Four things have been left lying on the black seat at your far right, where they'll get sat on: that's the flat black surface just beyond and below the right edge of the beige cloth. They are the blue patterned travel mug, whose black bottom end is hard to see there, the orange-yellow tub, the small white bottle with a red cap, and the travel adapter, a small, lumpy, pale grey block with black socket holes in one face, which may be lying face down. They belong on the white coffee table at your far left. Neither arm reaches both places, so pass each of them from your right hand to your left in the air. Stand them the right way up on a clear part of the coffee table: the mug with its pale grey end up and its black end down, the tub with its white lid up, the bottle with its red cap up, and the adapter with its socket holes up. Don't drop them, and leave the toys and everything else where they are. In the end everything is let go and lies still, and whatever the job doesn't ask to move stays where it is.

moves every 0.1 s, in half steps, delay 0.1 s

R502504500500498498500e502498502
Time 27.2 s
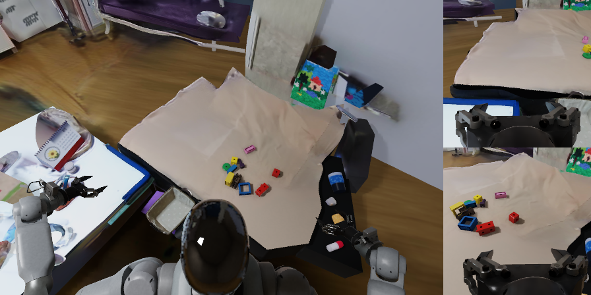C554 R613760352470558576593501536097e606728210 L360760390542559569585500448097e364731257

R506516503497494492500e509494507
R511534506494488483500e522486515
R515548510494482473500e531480522
R519562509492476467500e538476530
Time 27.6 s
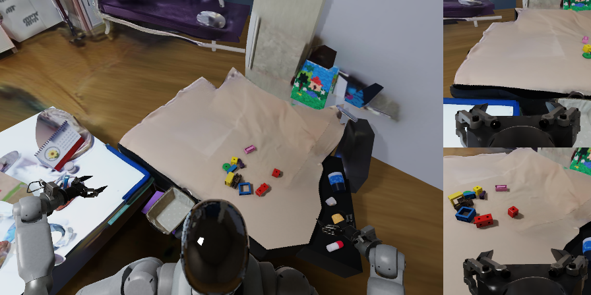C554 R615765353472562573591493541097e609726212 L360760390542559569585500448097e364731257

R518576504489468462500e545472537
R520590499483460459500e550468545
R521598495480454457500e555468554
R524604487478448455500e552468560
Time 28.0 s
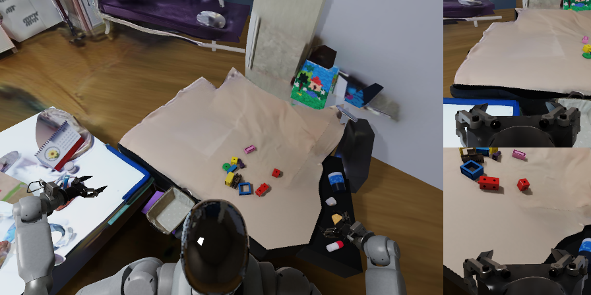C554 R620781353476576561572473563097e617720219 L360760390542559569585500448097e364731257

R525606477476444456500e550468561
R531606466472442458500e548470565
R536602459470440457500e543474567
R541594455469440461500e539478568
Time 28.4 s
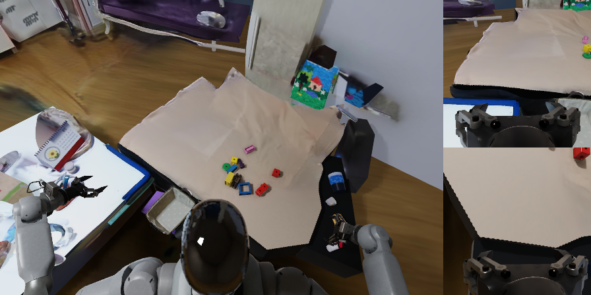C554 R627802347484592537530469590097e627715231 L360760390542559569585500448097e364731257

R543584453468442465500e533480565
R547570454470448470500e528484562
R544556458471454474500e523488556
R541542467475462478500e518492547
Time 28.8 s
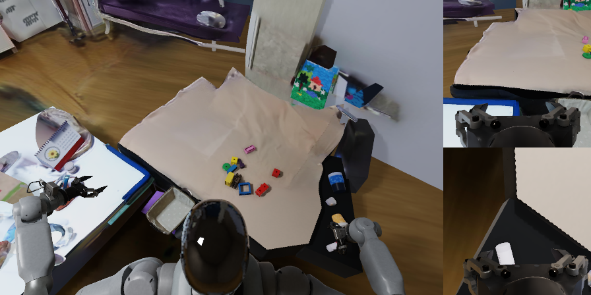C554 R637818337498599513485487598097e633711243 L360760390542559569585500448097e364731257

R530528476482472483500e513494536
R518516486489484490500e507496521
R507508493494494497500e503500510
R502502498
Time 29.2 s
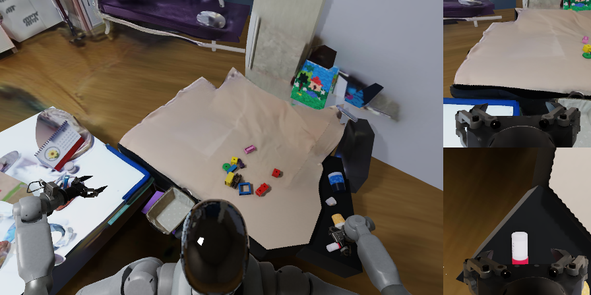C554 R642823333507600502468500595097e635710249 L360760390542559569585500448097e364731257

hold
hold
hold
R508530503500498500473
R514560504500498500473
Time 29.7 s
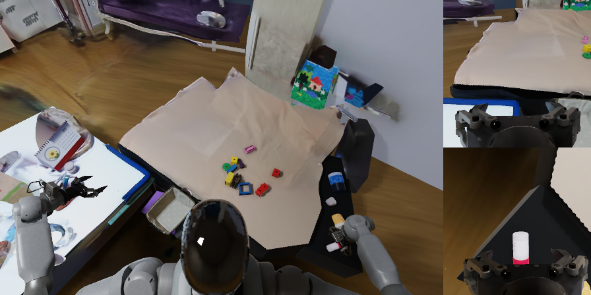C554 R643824333507600502468500595094e635710250 L360760390542559569585500448097e364731257

R515558496498500500480
R509544495498500500495
R506540499
R505534497498500500485
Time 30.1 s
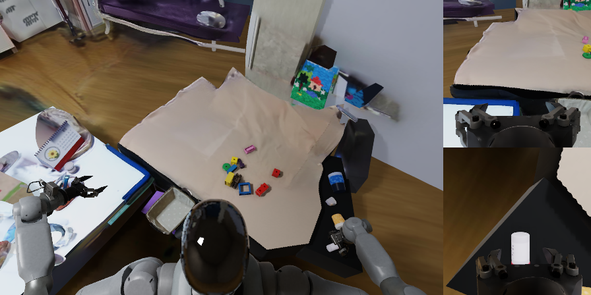C554 R644833334507600503467500594071e637709255 L360760390542559569585500448097e364731257

R505526495498500500486
R502514498498500500460
R500506498498500498460
R500500500500500498460
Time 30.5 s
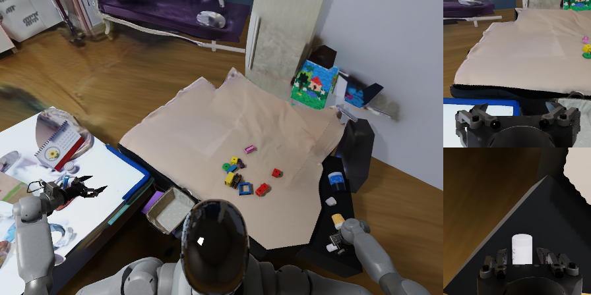C554 R645838334507600502467501594041e638709259 L360760390542559569585500448097e364731257

R498500498500500500469
R499502496500500500469
R499502496500500500469
R500472498
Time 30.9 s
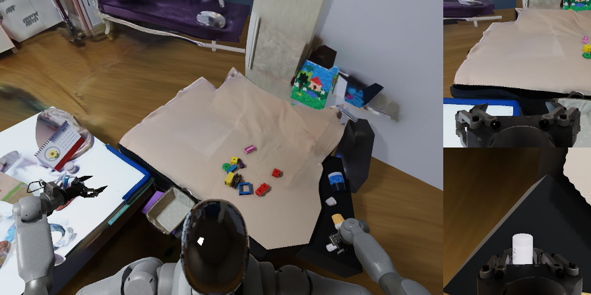C554 R645838334508600502467501594032e638709258 L360760390542559569585500448097e364731257

R500444498
R501428508
R499428508
R499456508
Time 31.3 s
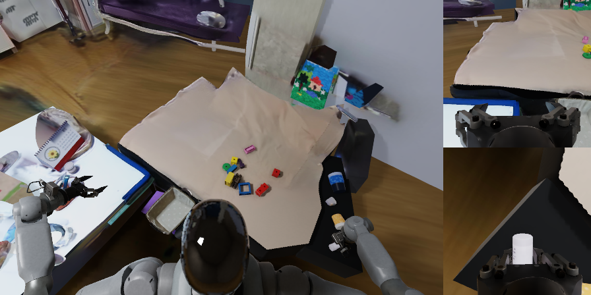C554 R645828332508600500467502594032e636710253 L360760390542559569585500448097e364731257

R499484508
R498498502
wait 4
R497494520502496498490e503500508
R484484571511480495490e510502532
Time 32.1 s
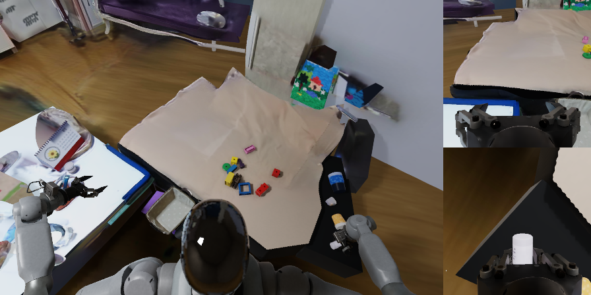C554 R645824334508600502467501594032e636710251 L360760390542559569585500448097e364731257

R460466642521458491490e515500565
R422442703530436488490e521498596
R373416745537420483490e519496624
R316390763543406482490e510490647
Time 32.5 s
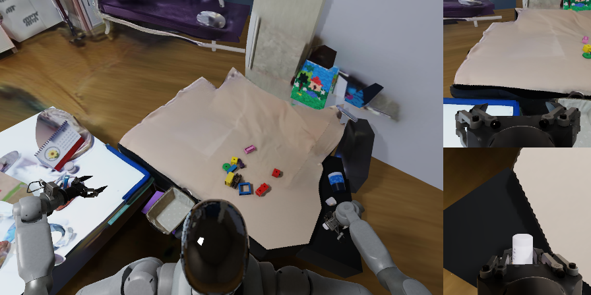C554 R636815364512597521438491578032e638710263 L360760390542559569585500448097e364731257

R365428659525440491490e503494593
R335416643526436489490e494484602
R268388662535410481490e483472635
R304412616526432489490e484478605
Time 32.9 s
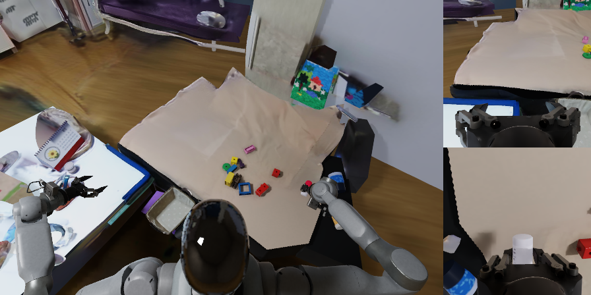C554 R604796402503588548406486532032e638707285 L360760390542559569585500448097e364731257

R289414578524432487490e474474603
R236392569531410478490e456464625
R286416541522434487490e465472596
R299430507520438485490e458470587
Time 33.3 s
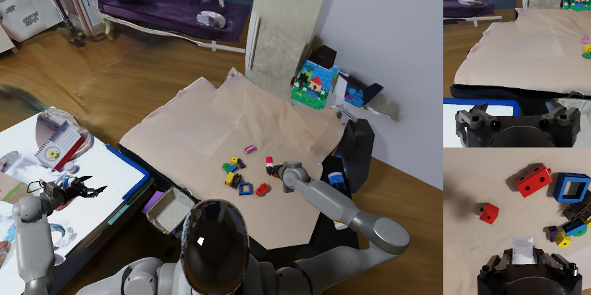C554 R558776420482577561403496477032e632701308 L360760390542559569585500448097e364731257

R274424487525424477490e442460597
R235416459527414478490e426450609
R290444443521430479490e431458587
R352468445515450482490e445468563
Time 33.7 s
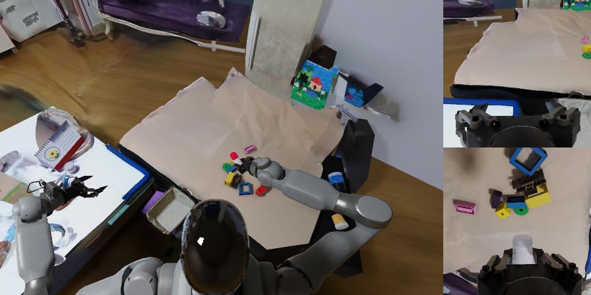C554 R516761416462571560426516434032e623694325 L360760390542559569585500448097e364731257

R410480463510470489490e464480539
R464492483505488495490e484492516
R491500495
hold
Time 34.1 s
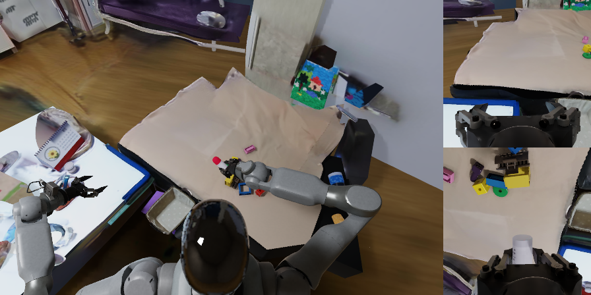C554 R501758410457570557441525423032e616691333 L360760390542559569585500448097e364731257

hold
hold
L507496509501504504500e497494506
L524484532503512519500e489480523
L554466562509526540500e479458548
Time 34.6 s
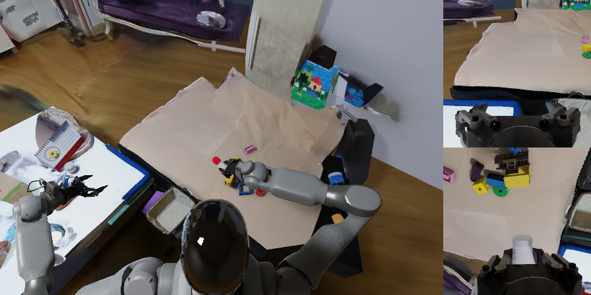C554 R500758410457570557441525423032e616691333 L361759392541560569584503447097e363729259

L595446590514542556500e472438573
L635434605521554566500e473424595
L678432611526566572500e480414612
L722436601530576573500e492410628
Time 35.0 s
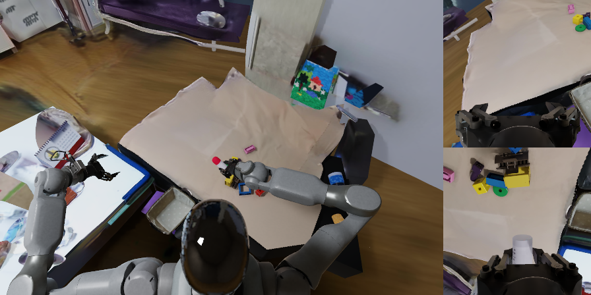C554 R500758410457570557441526423032e616691333 L380749411535568565555541428097e359716274

L768444579535584569500e507410638
L793462542536590563500e524414636
L799484499533592557500e538418632
L790504461530590547500e550432624
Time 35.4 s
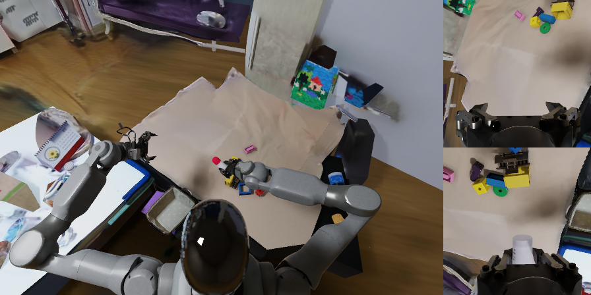C554 R500758410457570557441526423032e616691333 L434738425538569561482570431097e361699301

L762520429525584538500e554446608
L716526415520572529500e552458588
L656526421514556518500e542470564
L590518446507534511500e525484536
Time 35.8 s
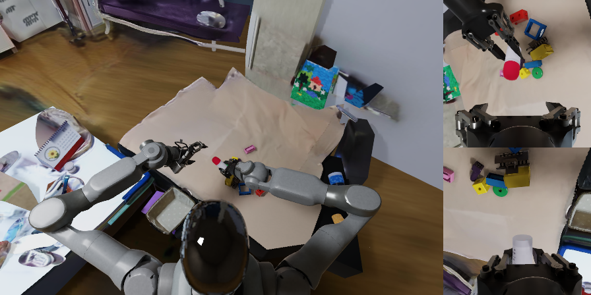C554 R500758410457570557441526423032e616691333 L479741414550571550437569465097e370688321

L532510476501512504500e510494514
L507502493
hold
hold
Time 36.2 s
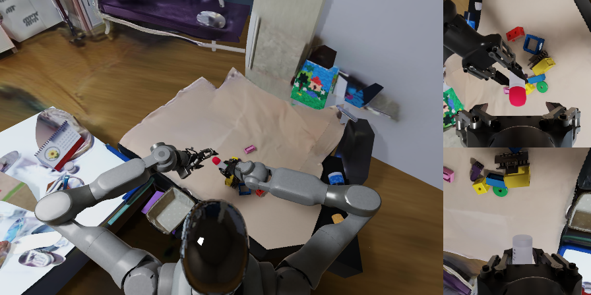C554 R500758410457570557441526423032e616691333 L490743408554572544430567476097e374686326

hold
L515522510500500500473
L526540520500500500473
Re493466495 L526548520500500500480
Re491456495 L512526516500500500495
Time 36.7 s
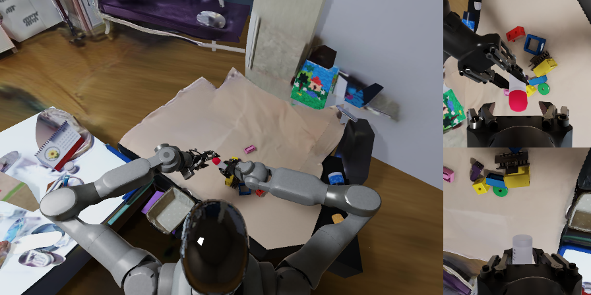C554 R500758410457570557441525423032e616690333 L494748410554571544430568477072e376686329

L510520514500500500486
L512518516500500500487
Re491462495 L511520512500500502491
Re491462495 L503508508500498500460
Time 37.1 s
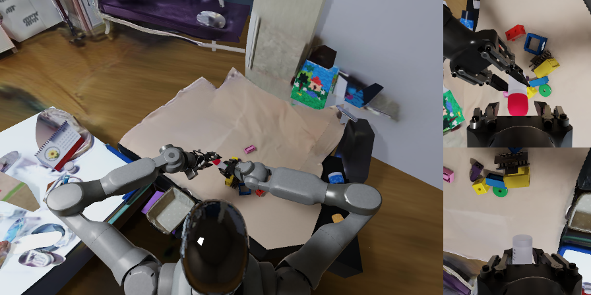C554 R500758410457570556441525423032e615686332 L496752412555571544430568477058e378687332

L499502504500500500460
L498502502500500500460
L500500502500500500466
L500500502500500500466
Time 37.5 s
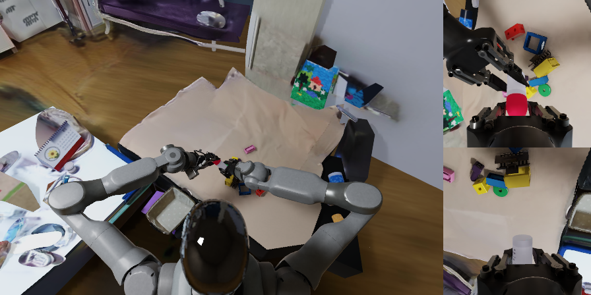C554 R500758410457570557441526423032e614683332 L497753412554572544430567477034e379687333

L500500502500500500466
R500498500500500500515
R500498500500500500515
R500498500500500500513
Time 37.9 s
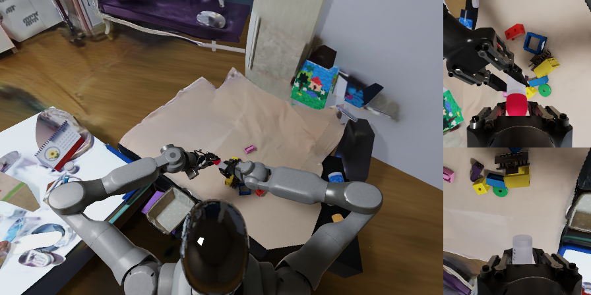C554 R500758410457570557441526423037e614682332 L497753412554571544430568477034e379687333

R500500502500500500505
hold
hold
hold
R505494497500500500540 L497504504
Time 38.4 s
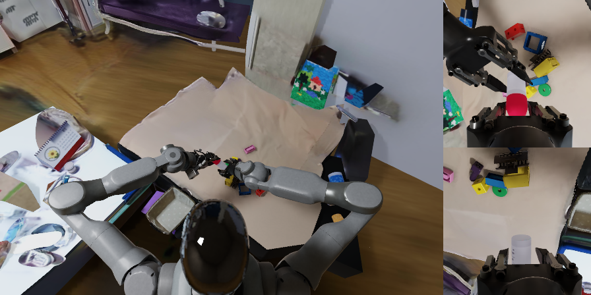C554 R500758410457570556441525423046e614682332 L497753413554571544430568477034e379687333

R507490493500500500540 L495510507
R509488491500500500540 L493510509
R507490491500500500522e498468486 L493510507
R505492491500500500510e494462485 L493508507
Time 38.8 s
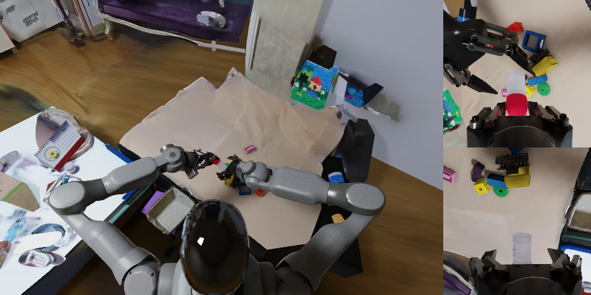C554 R501756409457570557441525423090e614681330 L496754414554572544430567477034e379688333

R505498491 L493508507
R504500488 L493508507
R503494492 L493508507
R505496495e495476489 L495506503
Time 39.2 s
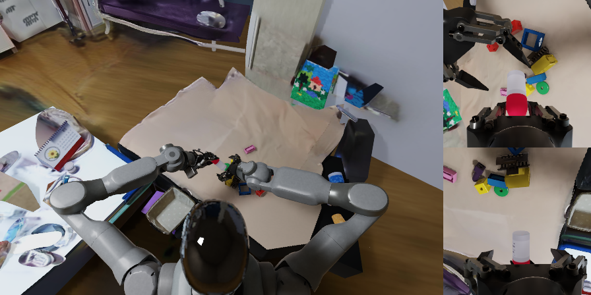C554 R502755408457570557441526423096e614676328 L495756415554572544430567477034e379688333

R503498496e495476491 L498502502
R503504496
R499506494
R499502496
